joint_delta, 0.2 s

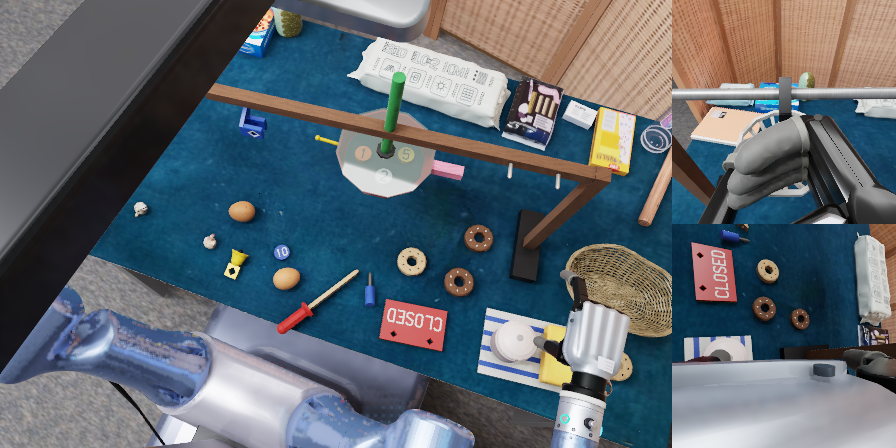R joints 0 -56 2 -106 -93 90 3, 305 -392 225, 40 50 -77, 88 2 47, 99, tips -22 47 137, -29 165 135, -29 83 76, -47 87 73, -63 88 64. L joints -21 -57 -7 -64 133 99 57, 382 349 301, 91 11 -40, 12 -99 0, 29, tips 32 84 133, 38 132 132, 36 85 76, 53 87 71, 70 91 66. Camera 21 -129 1083, 32 13 -94, 36 -93 0

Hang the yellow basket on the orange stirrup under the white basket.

L531543508432513508528508t500501500i500499500
